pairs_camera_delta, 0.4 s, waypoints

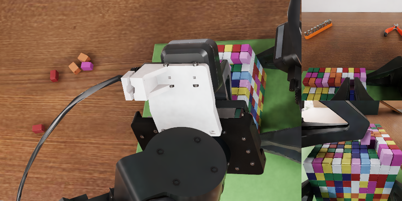R 105 1 757, -86 7 51, 16 -91 38, 81. L 63 -24 717, 27 -74 62, 91 -1 -40, 6. Camera 698, -37 -41 -83

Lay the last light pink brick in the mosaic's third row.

R: grip=-2 | L: position x=+1 y=+1 z=+2 rotation rx=+0.0 ry=-0.3 rz=+0.7 grip=-3
